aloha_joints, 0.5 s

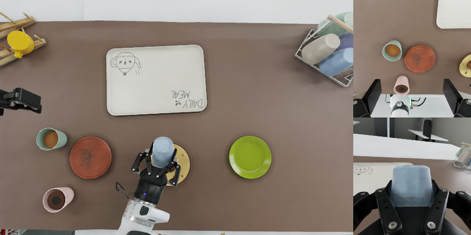R joints 52 19 17 -118 -85 97 127, 437 31 158, 92 -32 -23, -29 -95 15, 68. L joints -6 0 -2 -94 -3 87 -7, 525 361 327, -12 -4 -99, 4 -100 3, 88. Camera 443 -1 862, 12 -1 -99, 0 -100 1
[-0.108, -0.007, -0.042, -1.637, -0.044, 1.525, -0.126, 1.00, 0.904, 0.331, 0.288, -2.062, -1.485, 1.698, 2.222, 0.78]

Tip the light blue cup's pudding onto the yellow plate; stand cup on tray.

[-0.108, -0.007, -0.042, -1.637, -0.044, 1.525, -0.126, 1.00, 0.887, 0.302, 0.290, -2.094, -1.457, 1.739, 2.213, 0.32]
